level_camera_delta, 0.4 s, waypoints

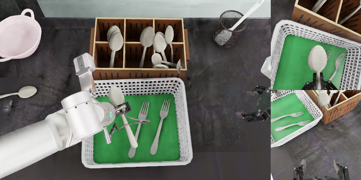R 290 711 283, -56 76 32, 49 0 87, 66. L -43 763 280, 24 90 37, 88 -36 30, 8. Camera 873, -1 91 41, 100 1 0

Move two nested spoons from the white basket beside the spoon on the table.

R500500500500500500501 L407479514499548516492
